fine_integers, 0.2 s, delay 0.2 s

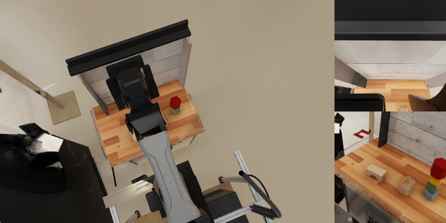R 338 3 259, 75 1 -66, 2 -100 0, 74. Camera 56 1 975, 25 -9 -96, -36 -93 0
33760,276,25885,-28516,-257,-12998,7400

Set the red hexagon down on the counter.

31152,-3473,23683,-29201,3116,-13174,6022
